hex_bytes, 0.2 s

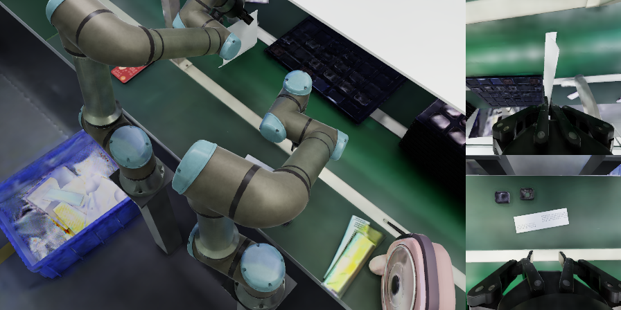R 173 1315 741, 0 100 0, -72 0 69, 62. L 53 1209 1168, 44 82 36, -64 1 77, 2. Camera 1418, 0 89 46, 100 0 0

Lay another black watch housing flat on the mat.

55F96483C8047F98204D88B873A5A572E83C6EAFEB
